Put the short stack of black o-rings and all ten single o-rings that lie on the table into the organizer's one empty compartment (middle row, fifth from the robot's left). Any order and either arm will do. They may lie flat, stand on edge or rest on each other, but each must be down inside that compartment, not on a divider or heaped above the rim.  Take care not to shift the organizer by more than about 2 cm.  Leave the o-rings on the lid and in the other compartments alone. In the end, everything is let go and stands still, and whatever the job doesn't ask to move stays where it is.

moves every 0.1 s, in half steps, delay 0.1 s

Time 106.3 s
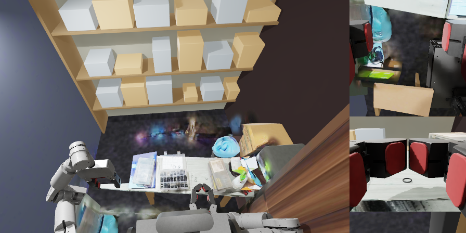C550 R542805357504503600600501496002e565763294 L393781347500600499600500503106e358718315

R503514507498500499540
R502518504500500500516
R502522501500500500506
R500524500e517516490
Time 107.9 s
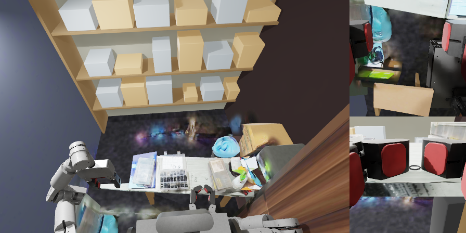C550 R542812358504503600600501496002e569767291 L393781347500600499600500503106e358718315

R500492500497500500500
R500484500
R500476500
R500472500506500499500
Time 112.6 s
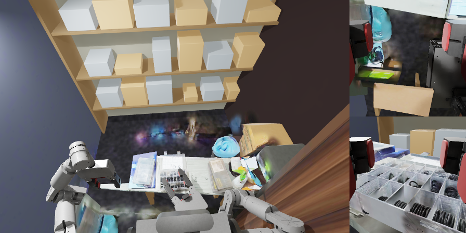C550 R493799368449505586586501551106e574751321 L393781347500600499600500503106e358718315

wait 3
R492494497500496500500e498494503
R473480486499486504500e494480515
R451466468499474509500e492462526
R439454457500464510500e486442537
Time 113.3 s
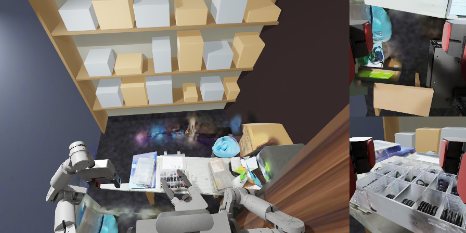C550 R490798366443505582582503557106e574748323 L393781347500600499600500503106e358718315

R443458445498456506500e485422543
R462472439493452500500e485408546
R491488443491452491500e486394544
R524506456490458483500e487388535
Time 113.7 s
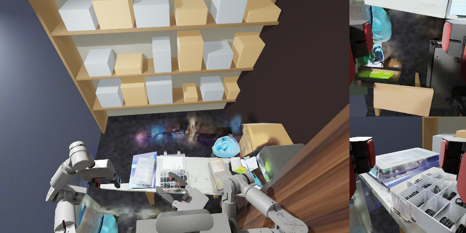C550 R480791354420506559560508580106e571732331 L393781347500600499600500503106e358718315

R558520477488466475500e487386525
R585526501487478469500e488386516
R603522524490488466500e493392507
R608514537492496470500e494406501
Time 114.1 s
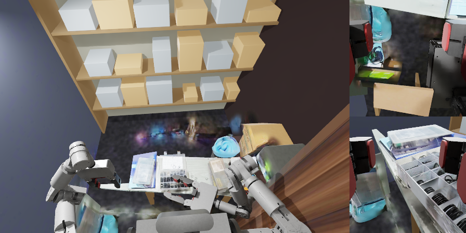C550 R494796350412527540543507590106e569710336 L393781347500600499600500503106e358718315

R602502543494504474500e496422495
R581496538495506479500e497440493
R550496526498504489500e499466494
R518498510e501492498
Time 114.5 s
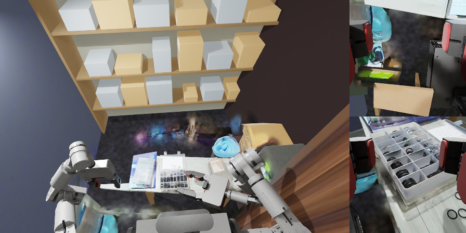C550 R513797359419543540545503589106e568694336 L393781347500600499600500503106e358718315

hold
hold
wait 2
R502506497496500499500e498492499
R512520489485502494500e492470490
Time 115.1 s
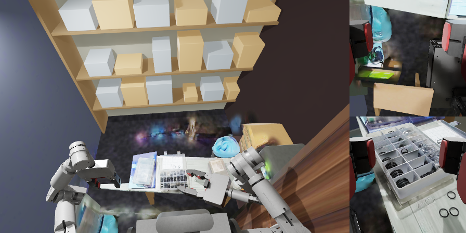C550 R514797359420544540546503589106e568692335 L393781347500600499600500503106e358718315

R524534483473504486500e487446481
R537538482468508483500e482434473
R544534487473508483500e484446474
R533522491485506487500e491464481
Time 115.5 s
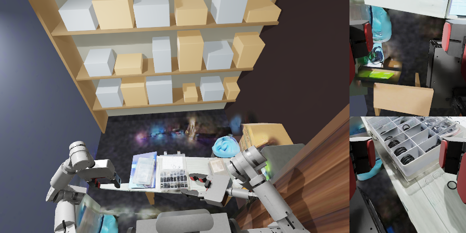C550 R520804355426559533550516585106e565684332 L393781347500600499600500503106e358718315

R516508499495502494500e496484492
R504502501
hold
hold
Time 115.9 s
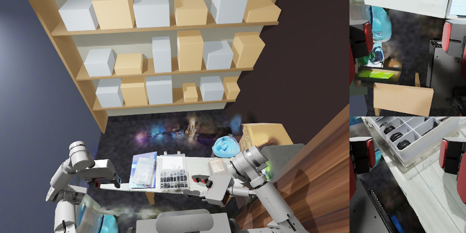C550 R523806354429564531553518583106e564680330 L393781347500600499600500503106e358718315

hold
R498508503e500508503
R493524507e501520508
R493528507e501524508
R496516502e501514506
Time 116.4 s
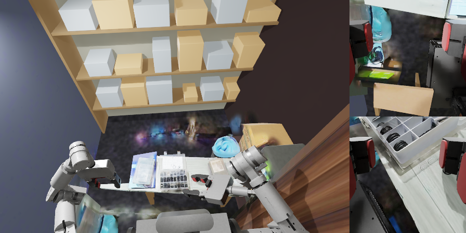C550 R522809356429563531552517584105e564681330 L393781347500600499600500503106e358718315

R497508508e500508503
R499504504
R501514498e502510504
R501504498
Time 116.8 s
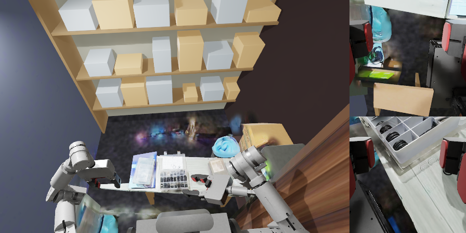C550 R522809357429563532552516584105e564682330 L393781347500600499600500503106e358718315

hold
hold
R506502495497502498500e501484496
R516502484489502488500e501444481
R526502474484502481500e501412464
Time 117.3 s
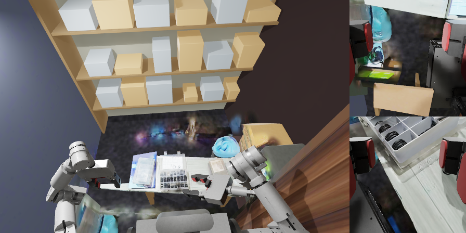C550 R522808356430564531552516584106e564680330 L393781347500600499600500503106e358718315

R538514460479506478500e503410461
R518498488492504490500e502452477
R504502498
hold
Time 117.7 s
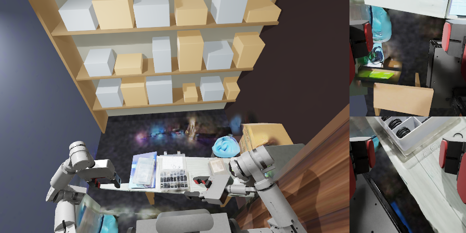C550 R526809352436572527555517582106e564667324 L393781347500600499600500503106e358718315

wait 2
R505500493495502497500e500486493
R515500486489502492500e501462478
R518500485490500490500e500462476
R511500495495500494500e500480486
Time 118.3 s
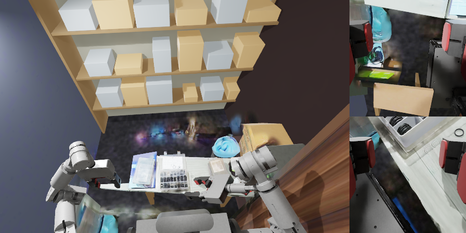C550 R527808351439575524555519581106e564664322 L393781347500600499600500503106e358718315

R504502498
hold
R503502500
hold
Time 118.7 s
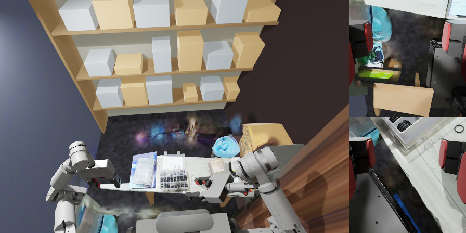C550 R528808350440577523556519581106e565661320 L393781347500600499600500503106e358718315

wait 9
R502492501e502492494
R499472502e501474478
R499466502e498470474
R502482501e499486487
R500496500
